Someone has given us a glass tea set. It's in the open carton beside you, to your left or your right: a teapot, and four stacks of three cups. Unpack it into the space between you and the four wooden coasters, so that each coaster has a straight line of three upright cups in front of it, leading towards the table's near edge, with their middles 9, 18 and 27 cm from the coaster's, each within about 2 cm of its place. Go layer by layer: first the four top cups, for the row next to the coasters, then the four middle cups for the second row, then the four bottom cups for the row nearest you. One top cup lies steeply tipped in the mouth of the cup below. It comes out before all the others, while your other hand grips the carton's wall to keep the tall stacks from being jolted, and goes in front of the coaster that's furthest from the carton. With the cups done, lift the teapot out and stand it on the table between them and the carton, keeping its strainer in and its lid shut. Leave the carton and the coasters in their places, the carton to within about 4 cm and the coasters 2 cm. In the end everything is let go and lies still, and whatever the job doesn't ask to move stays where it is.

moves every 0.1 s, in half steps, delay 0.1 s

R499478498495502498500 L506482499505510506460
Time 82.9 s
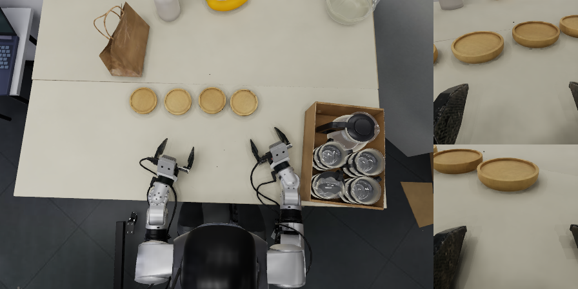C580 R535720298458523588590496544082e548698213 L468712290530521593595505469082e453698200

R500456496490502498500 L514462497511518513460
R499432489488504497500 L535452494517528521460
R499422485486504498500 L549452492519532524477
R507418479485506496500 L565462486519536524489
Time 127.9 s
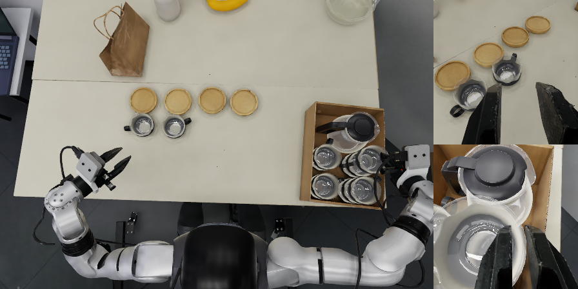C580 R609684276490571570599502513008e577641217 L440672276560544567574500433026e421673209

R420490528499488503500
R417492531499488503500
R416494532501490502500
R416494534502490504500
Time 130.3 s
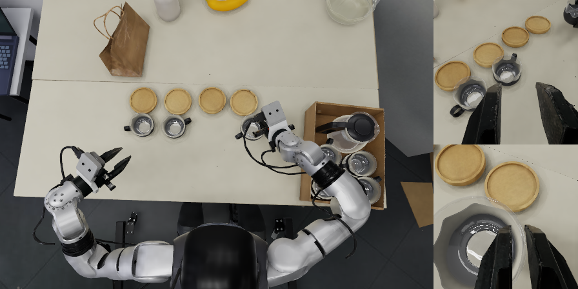C580 R528698304467572561590504544008e569655244 L440672276560544567574500433026e421673209

R425498530508494498500
R425502525506496499500
R425508523505496497500
R431508523505496497500
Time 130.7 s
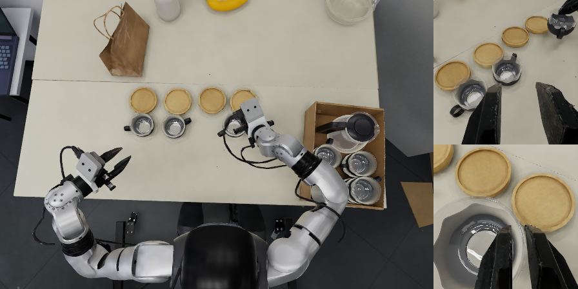C580 R515701308466572561589503546008e561661251 L440672276560544567574500433026e421673209

R451498519508496498500e460522519
R461500517508496498500e468522511
R463498516507496501500
R459500516507494501500
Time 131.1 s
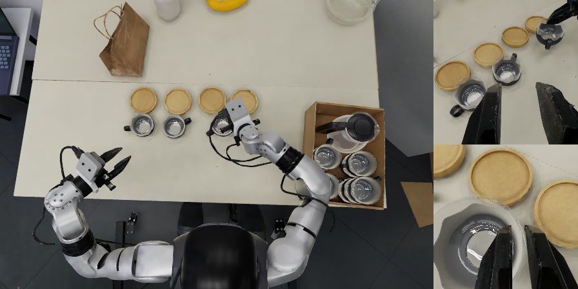C580 R507705310466573560588502548008e553665254 L440672276560544567574500433026e421673209

R464498513507494501500
R471492510507494501500
R479492508507496501500
R480494505507496501500
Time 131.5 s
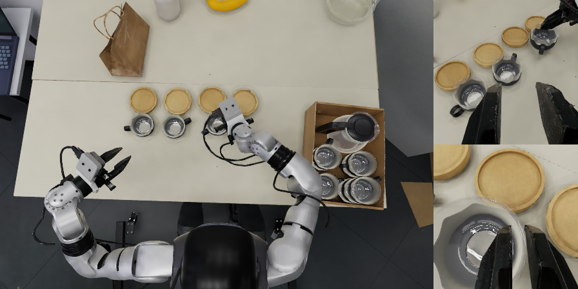C580 R503708311466573560588501548008e549667255 L440672276560544567574500433026e421673209

R478496506505494502500
R479500503505494502500
R482502504505494502500
R479500503505494502500
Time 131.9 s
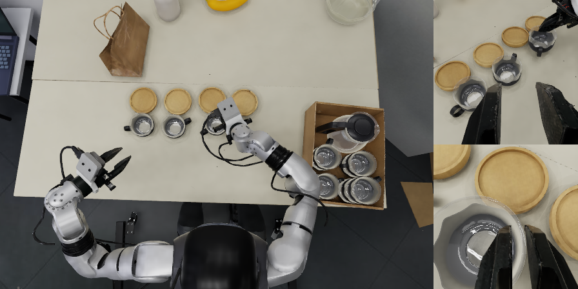C580 R502710311466572560587501549008e548668256 L440672276560544567574500433026e421673209

R481494502505494502500
R483490502505496502500
R486486503505496502500
R484486503505494502500
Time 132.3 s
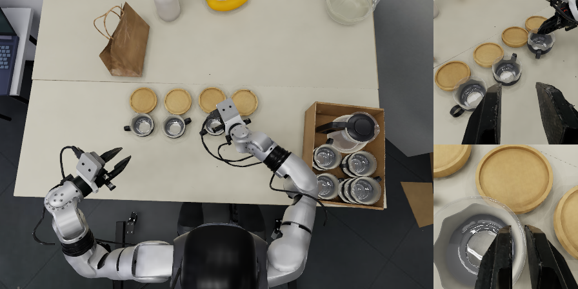C580 R501712311465572560587501549008e548669256 L440672276560544567574500433026e421673209

R483486502505494502500
R484484503505494502500
R483484502505496502500
R483484502505496502500
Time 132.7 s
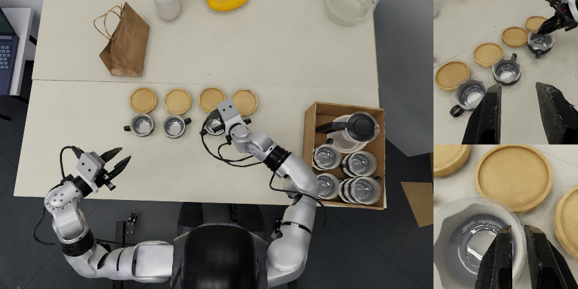C580 R502712312465572560587501549008e547669256 L440672276560544567574500433026e421673209

R483482502505496502500
R483484502505494502500
R483484502505494502500
R483482502505494502500
R483482502505494502500
R483484502505494502500
R483484502505494502500
R485482501505496502500
R483482502505496502500
R483482502505494502500
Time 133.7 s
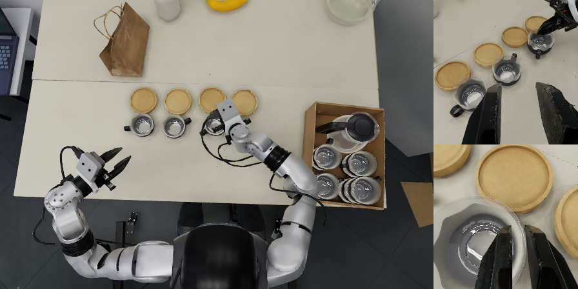C580 R502712312466572560587501549008e547669256 L440672276560544567574500433026e421673209

R483484502505494502500
R483484502505494502500
R483482502505494502500
R483482502505496502500
R483484502505496502500
R483484502505494502500
R483482502505494502500
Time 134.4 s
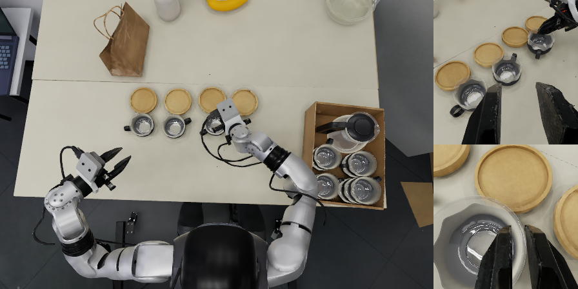C580 R502712312466572560587501549008e547669256 L440672276560544567574500433026e421673209

R483484502505494502500
R486484503505494502500
R486482503505494502500
R486482503505496502500
R486482503505496502500
R486482503505496502500
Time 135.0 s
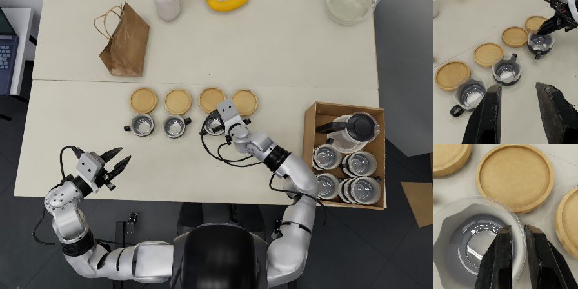C580 R501712311465572560587501549008e547669256 L440672276560544567574500433026e421673209

R483482502505496502500
R484482503505496502500
R483482502505494502500
R483482502505494502500
R483482502505494502500
R480490501506496504500
R478498500509496505500
R478502500509496505500
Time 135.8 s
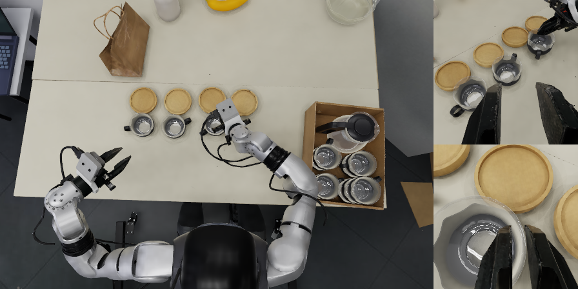C580 R501713311466572560587501549008e547669255 L440672276560544567574500433026e421673209

R479500502508496503500
R477496502507496501500
R479494503505496502500
R483490502505496502500
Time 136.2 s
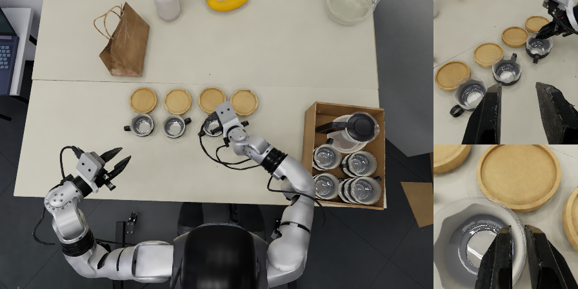C580 R500715311465571562588501548008e546671255 L440672276560544567574500433026e421673209

R487490500504494500500
R487490500504494500519
R486490498504494500519
R487488500503494501513
